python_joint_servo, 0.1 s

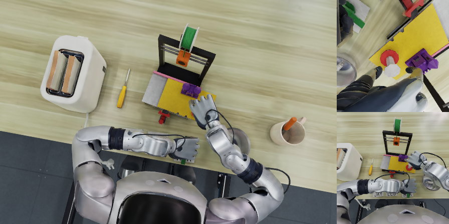R joints -28 -54 42 -39 -59 14 43, 278 -74 139, 20 -1 -98, 75 64 15, 41, tips -2 69 136, 0 125 134, -11 81 86, -26 81 86, -39 85 77. L joints -38 34 -71 -26 61 -14 -30, 146 -59 70, 5 -5 -100, -3 -100 5, 25, tips 3 77 133, 1 117 134, 12 82 88, 27 82 88, 40 86 80. Camera 132 14 819, 17 1 -98, 19 -98 2
right.servo_j([-0.487, -0.934, 0.726, -0.677, -1.025, 0.239, 0.745])
right.gripper.move(0.041)
right.move_thumb(-0.002, 0.069, 0.136)
right.move_index(0.000, 0.125, 0.134)
right.move_middle(-0.011, 0.081, 0.086)
right.move_ring(-0.026, 0.081, 0.086)
right.move_little(-0.039, 0.085, 0.077)
left.servo_j([-0.667, 0.592, -1.231, -0.451, 1.068, -0.244, -0.518])
left.gripper.move(0.025)
left.move_thumb(0.003, 0.077, 0.133)
left.move_index(0.001, 0.117, 0.134)
left.move_middle(0.012, 0.082, 0.088)
left.move_ring(0.027, 0.082, 0.088)
left.move_little(0.040, 0.086, 0.080)

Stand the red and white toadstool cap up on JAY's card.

right.servo_j([-0.467, -0.926, 0.745, -0.660, -1.048, 0.237, 0.716])
right.gripper.move(0.046)
right.move_thumb(-0.002, 0.070, 0.136)
right.move_index(0.000, 0.124, 0.134)
left.servo_j([-0.688, 0.603, -1.202, -0.494, 1.020, -0.234, -0.565])
left.gripper.move(0.030)
left.move_thumb(0.003, 0.078, 0.133)
left.move_index(0.002, 0.116, 0.134)
